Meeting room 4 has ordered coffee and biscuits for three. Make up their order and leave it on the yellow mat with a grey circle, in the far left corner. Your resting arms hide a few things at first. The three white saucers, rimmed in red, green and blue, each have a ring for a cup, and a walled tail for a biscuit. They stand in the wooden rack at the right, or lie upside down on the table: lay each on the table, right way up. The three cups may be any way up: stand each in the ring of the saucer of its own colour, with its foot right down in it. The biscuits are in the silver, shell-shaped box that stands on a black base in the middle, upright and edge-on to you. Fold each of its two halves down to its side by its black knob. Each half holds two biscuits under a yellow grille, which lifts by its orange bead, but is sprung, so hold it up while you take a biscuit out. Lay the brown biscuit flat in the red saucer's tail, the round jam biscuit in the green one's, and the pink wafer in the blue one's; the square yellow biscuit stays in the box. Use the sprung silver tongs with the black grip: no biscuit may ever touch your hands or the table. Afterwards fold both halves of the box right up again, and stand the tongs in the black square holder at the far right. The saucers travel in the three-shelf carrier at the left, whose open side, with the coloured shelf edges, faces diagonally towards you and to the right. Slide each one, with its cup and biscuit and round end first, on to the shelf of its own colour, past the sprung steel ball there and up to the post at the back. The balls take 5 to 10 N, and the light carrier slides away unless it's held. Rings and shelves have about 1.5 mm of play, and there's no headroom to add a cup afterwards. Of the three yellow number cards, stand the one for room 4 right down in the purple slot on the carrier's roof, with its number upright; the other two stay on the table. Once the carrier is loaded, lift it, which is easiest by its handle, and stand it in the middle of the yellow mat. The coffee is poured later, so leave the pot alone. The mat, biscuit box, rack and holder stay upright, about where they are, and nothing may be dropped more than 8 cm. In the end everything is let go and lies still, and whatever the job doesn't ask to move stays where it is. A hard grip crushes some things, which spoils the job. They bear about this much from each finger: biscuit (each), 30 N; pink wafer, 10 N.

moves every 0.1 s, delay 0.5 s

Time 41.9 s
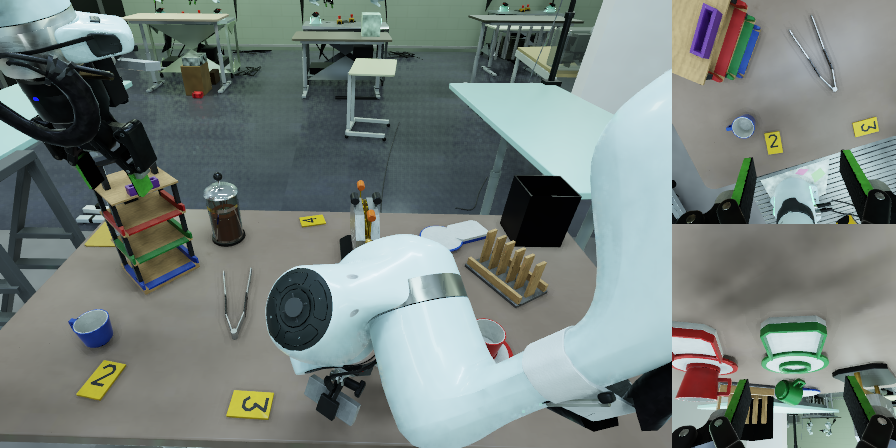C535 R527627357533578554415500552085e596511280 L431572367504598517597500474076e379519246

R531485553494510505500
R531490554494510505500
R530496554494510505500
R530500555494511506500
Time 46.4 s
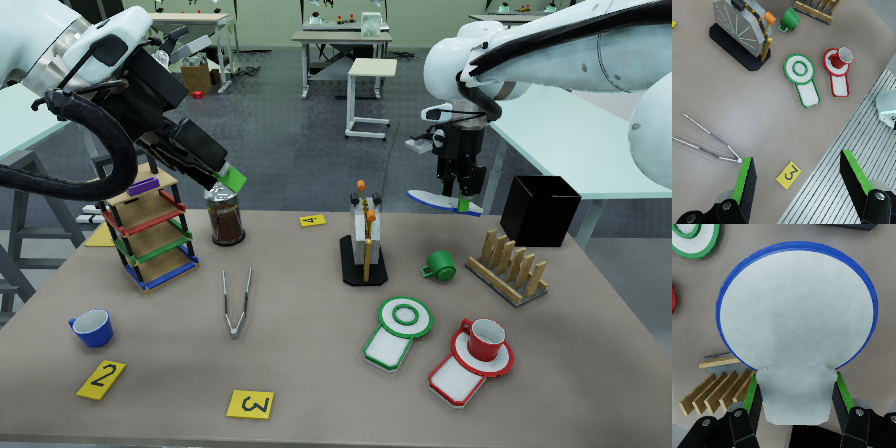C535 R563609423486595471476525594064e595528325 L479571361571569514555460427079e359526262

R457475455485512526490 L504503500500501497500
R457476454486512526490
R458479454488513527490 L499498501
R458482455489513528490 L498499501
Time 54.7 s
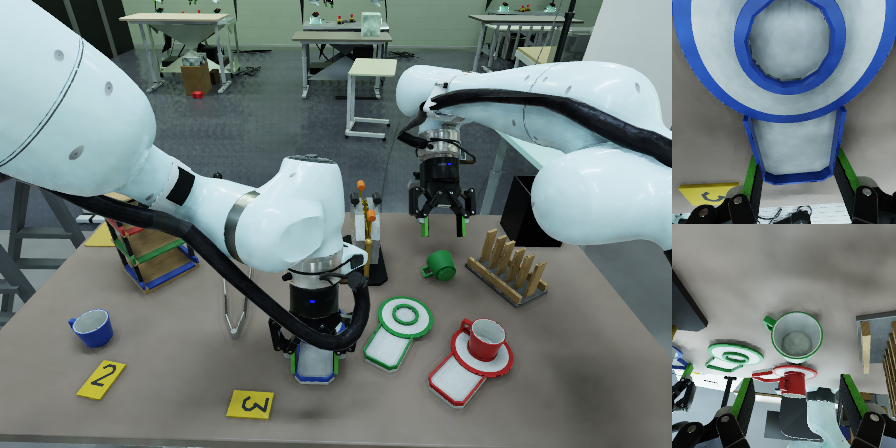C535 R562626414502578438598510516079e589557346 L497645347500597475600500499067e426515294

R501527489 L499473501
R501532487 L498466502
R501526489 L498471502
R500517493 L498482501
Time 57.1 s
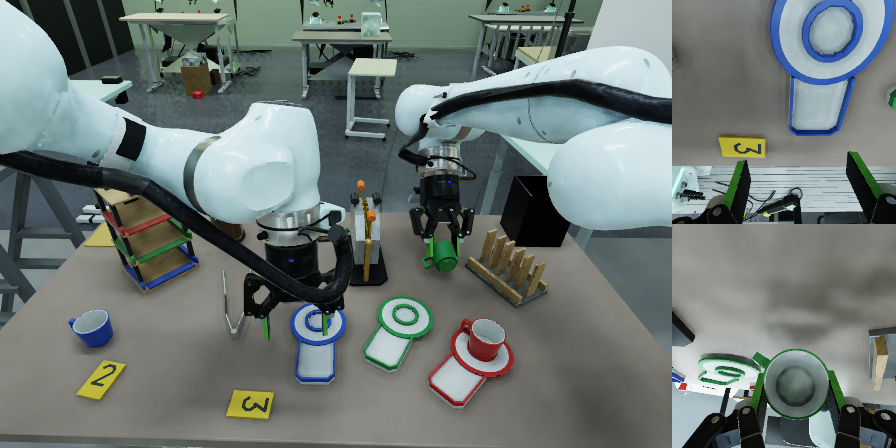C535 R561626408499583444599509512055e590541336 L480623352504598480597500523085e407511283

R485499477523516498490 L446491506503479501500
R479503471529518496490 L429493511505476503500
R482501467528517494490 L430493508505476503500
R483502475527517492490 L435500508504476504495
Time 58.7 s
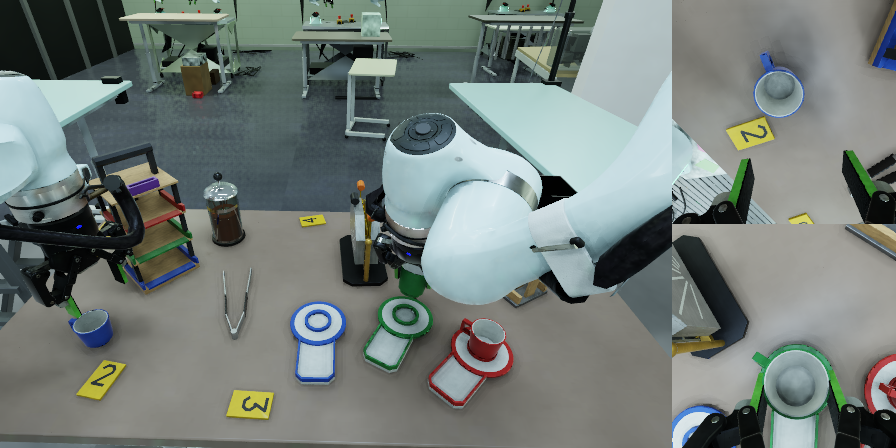C535 R540624380520589542588502453055e599510280 L407621362502600499540500592079e389515250

R496498497506505495490 L499501501
R499500500502502498490
hold
hold
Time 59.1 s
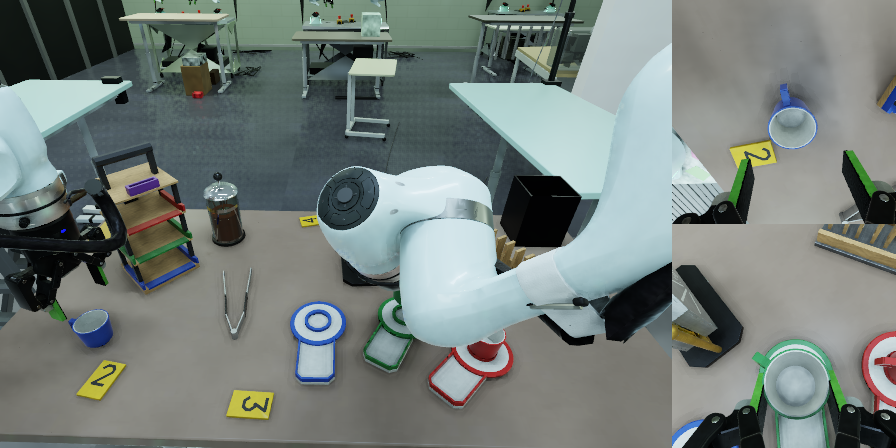C535 R535624373539575553580500440055e595511282 L399623363501600500530500595079e391515251

hold
hold
R503504503499501500490
R505509506
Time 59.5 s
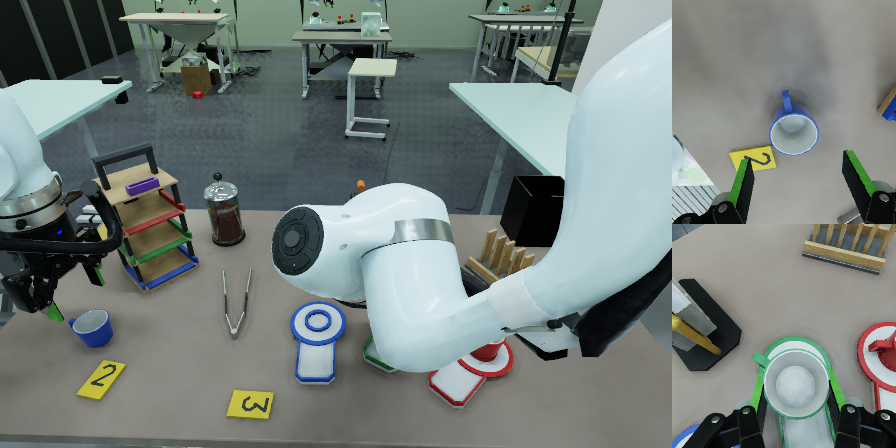C535 R535623372545570555578500437055e592512285 L399623363500600500529500596079e391514251

R509519512497502500490
R510524515496503501490
R507521511497502501490
R501513505
R498504499
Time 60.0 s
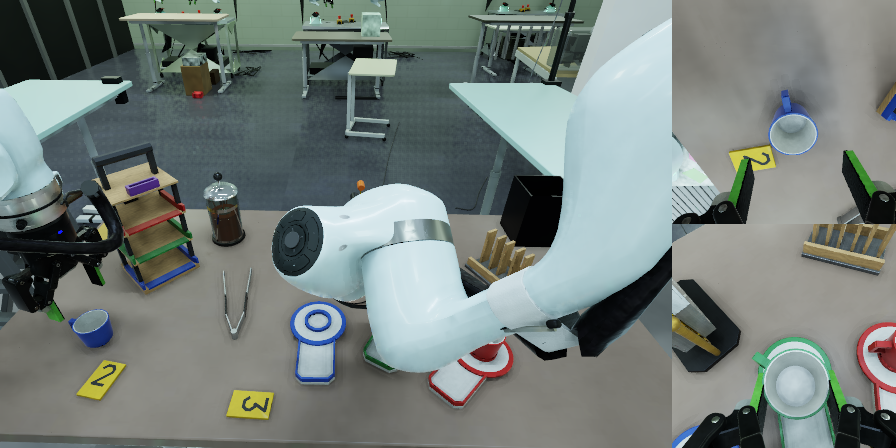C535 R537626374546571554577499436055e591512287 L399623363500600500529499596079e391514251

hold
hold
hold
hold
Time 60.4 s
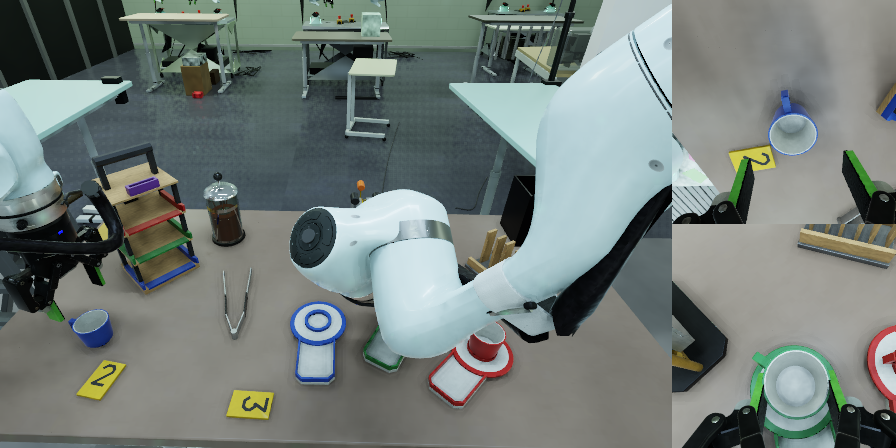C535 R539633378546573550576497435055e589513292 L399623364500600500529499596079e391514251

R500503500
R500506500
R500508500
R500507500
R500503500
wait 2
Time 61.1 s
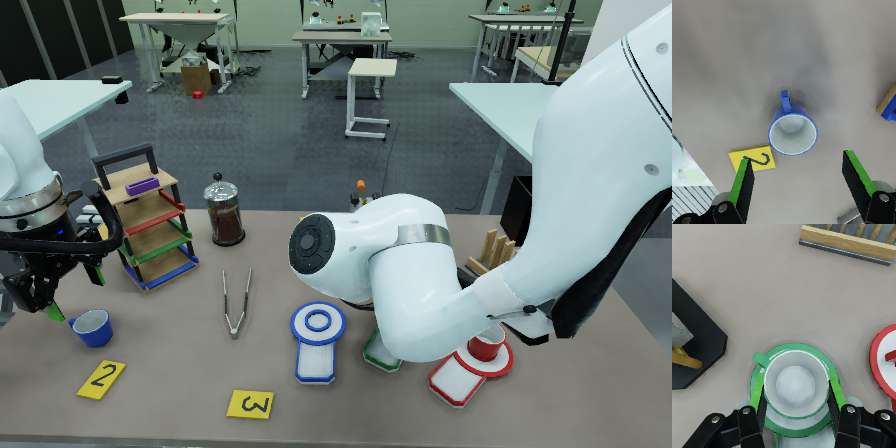C535 R539634378546573550576497435055e589514292 L399623364500600500529499596079e391514251

hold
R500500499500500500521
R500500499500500500521
R500500499500500500521
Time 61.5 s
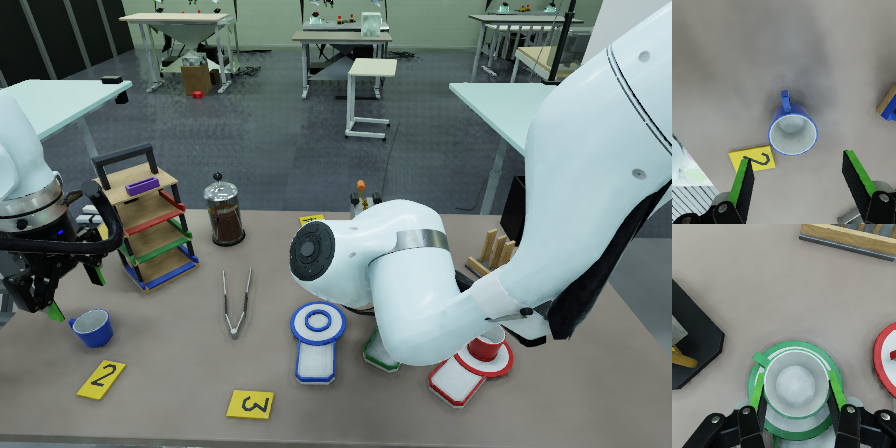C535 R539636378546573550576497435055e588514294 L399623364500600500529499596079e391514251

R500500499500500500513
R499493498 L500509500500498501500
R497487497 L500517500500496501500
R495474494 L500530500500494501500
R494468491 L499535500500494500500
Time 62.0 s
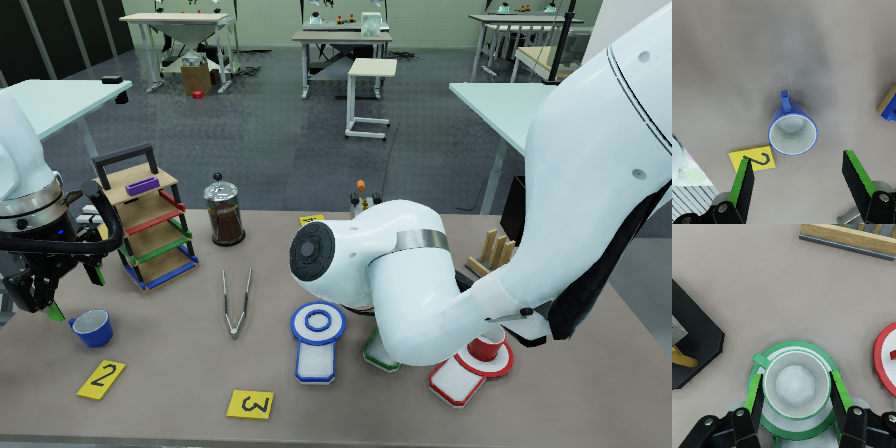C535 R539636378546573550576497435074e588514293 L399623364500600500529499596079e391514252

R495473492 L499529500501497500500
R497484495 L500520501
R499496499 L500507500500500500460
L499503499500500500460
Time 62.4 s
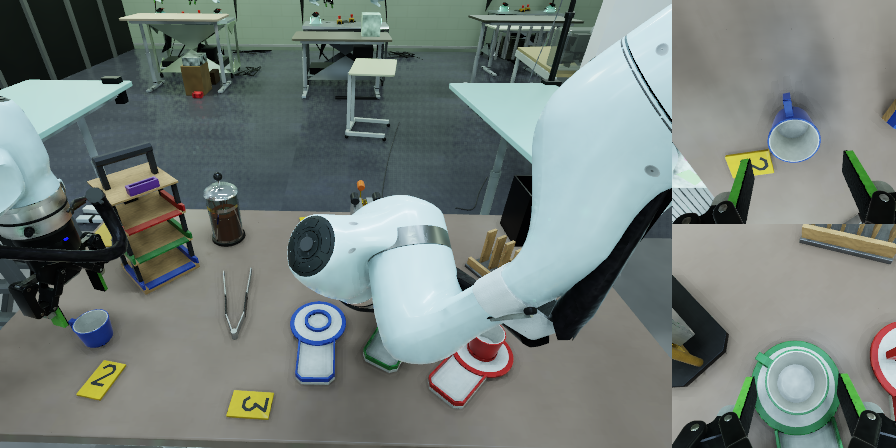C535 R538631377546573551576498435076e590513290 L399630363500600500524500597079e392513255

L500499501500500500460
L500499500500500500460
L500500499500500500460
L500500499500500500460
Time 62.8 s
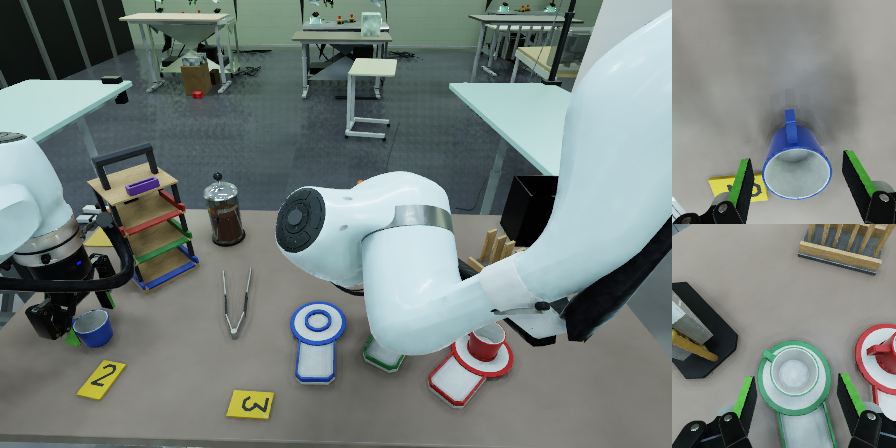C535 R536623375546573551576498435076e592512286 L399639363500600500521500598071e394511261

L500500499500500500460
hold
R506494499498497501500 L500491500
R511488498497493502500 L500483500
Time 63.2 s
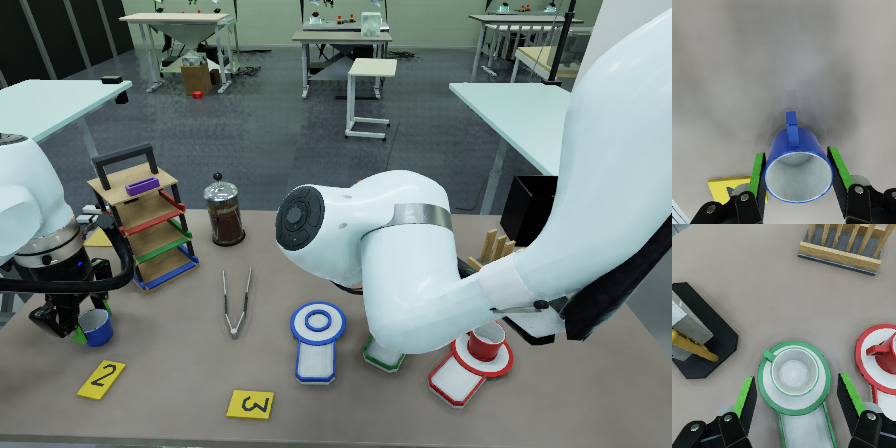C535 R536623375546573551576498435076e592512286 L399639364500600500521500598056e394511262

R526471496493485506500 L506466500
R536461493490479508500 L512457500
R542455493488477509500 L538469503
R527474493492485505500 L530491502
R522477494490485504500 L544505505499501500490
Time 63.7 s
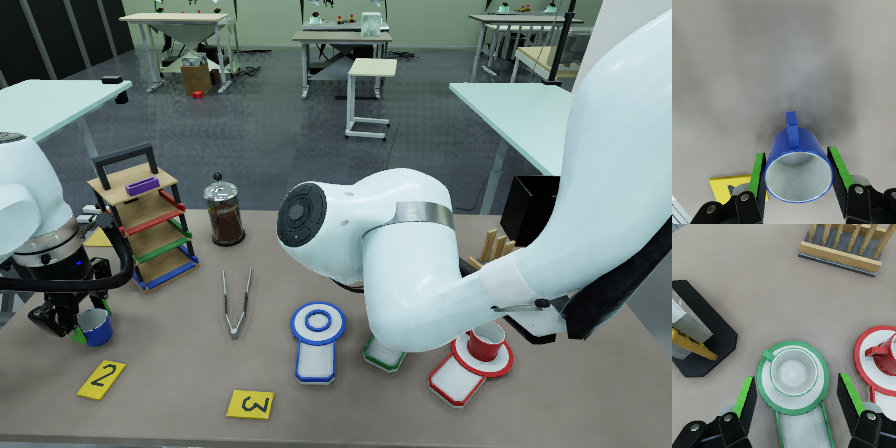C535 R538620375543575551579496438076e597511279 L399636364500600501521500598056e394512259

R513485497493489503500 L523501505
R528467495490485505500 L543498505
R519481493494488501500 L525500503
R526470493490484504500 L543502505500501500490
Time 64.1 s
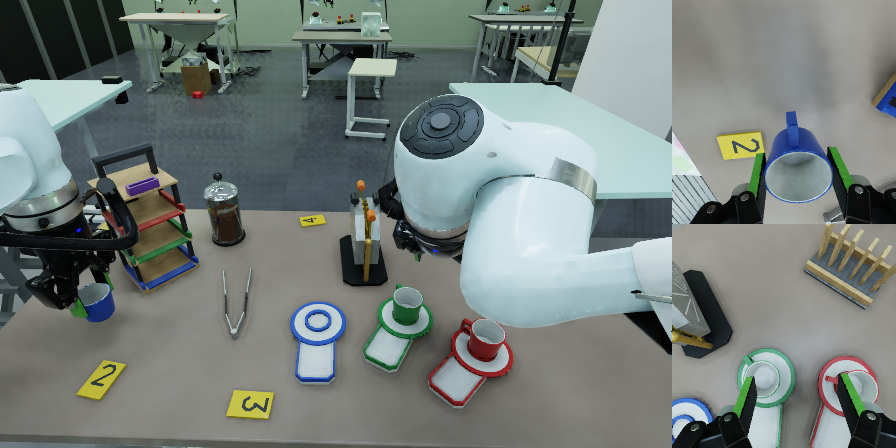C535 R552604372521585549593498462076e614511259 L410624364499600500522500598056e393514253

R533463494487478501500 L553502507
R544450491483475503500 L571503507500501500490
R537456492486479501500 L570504509
R526469494489482500500 L565502510500501500490
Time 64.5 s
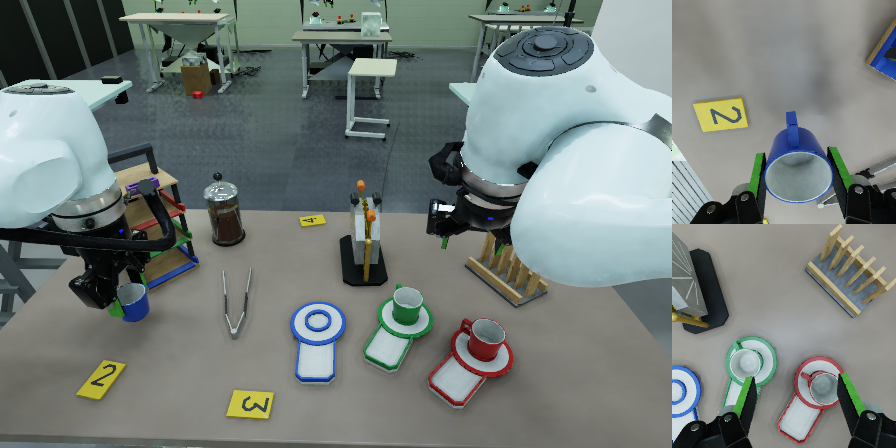C535 R561594371509591541598499481076e626515252 L423624365499600500523500597056e395512259

R516482498493488499500 L566501508
R511487499495493500500 L568502507499501500490
R504496499498497499500 L566503508
L565503509499501500490
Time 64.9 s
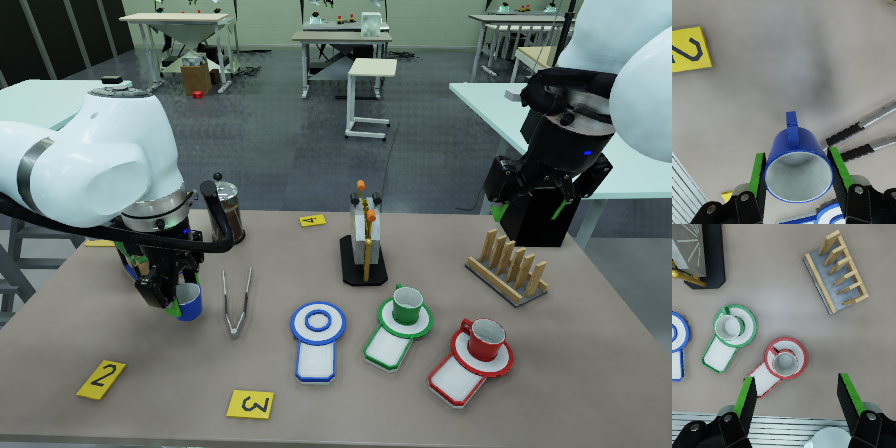C535 R577576368496597523599500517076e637519249 L451625368499600501524500597056e402510270

L556502507
L546501506
L528501504
L519500503500501500490
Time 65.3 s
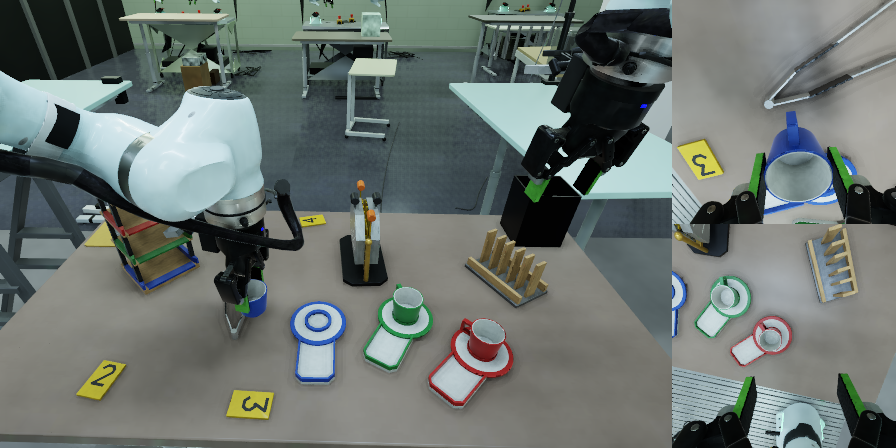C535 R581572367495598517597500526076e639519251 L475626370499600500525500597056e410510282

L507501501
L503501501
hold
hold
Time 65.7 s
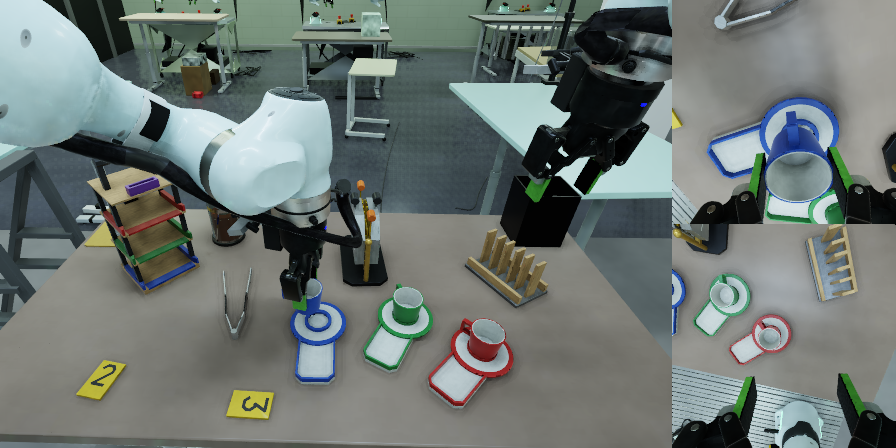C535 R581572367496599517597500526076e639519251 L495627373499600500526500596056e418513292

hold
L500509501500501499490
L500517501500502499490
L500521501
